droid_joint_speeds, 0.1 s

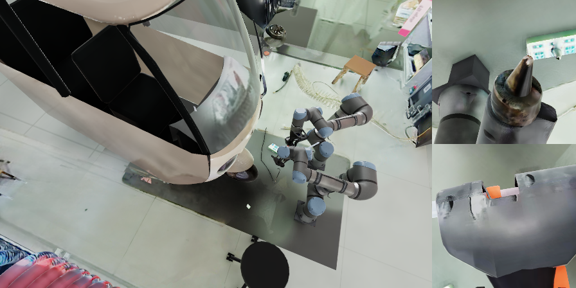R joints -48 -69 -101 -99 105 -89, 290 -69 516, -17 19 -97, 75 66 0, 48. L joints -85 -73 -99 -120 62 -51, 291 18 522, -27 -49 -83, 88 -48 -1, 87. Camera 517 887 1934, 19 -46 -87, -93 -37 0

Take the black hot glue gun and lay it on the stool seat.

[0.00, 0.00, 0.00, 0.00, 0.00, 0.00, 0.91, 0.00, 0.01, 0.00, 0.01, 0.00, -0.02, 0.05]
